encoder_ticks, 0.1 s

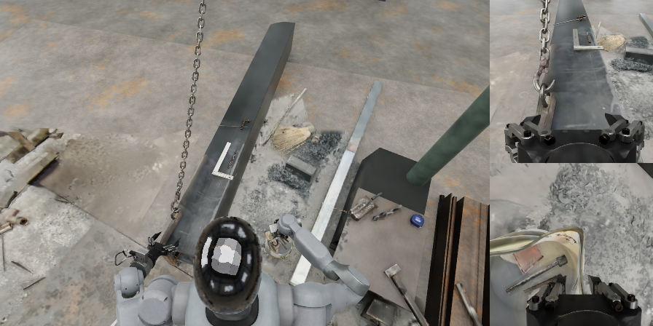R joints -34 50 -21 92 -45 -21 -63, 463 -185 -98, 28 9 -96, 90 31 29, 33. L joints 108 -82 -74 -137 -13 35 45, 303 331 156, 79 -21 -57, -25 -97 1, 97. Camera -105 -39 1382, 56 3 -82, 6 -100 0
1657,2621,1804,3093,1540,1809,1334,33,3281,1115,1200,493,1902,2451,2565,97

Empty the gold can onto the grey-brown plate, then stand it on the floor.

1654,2626,1808,3086,1541,1813,1341,0,3281,1115,1200,493,1902,2451,2565,97
